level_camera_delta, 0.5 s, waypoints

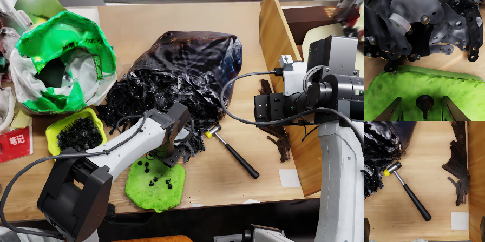R 216 469 282, -3 89 46, 100 0 6, 98. L -62 732 259, -1 100 0, 84 0 -54, 36. Camera 774, -2 88 48, 100 2 0

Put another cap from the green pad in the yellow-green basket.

R500500500 L500498500500500500476
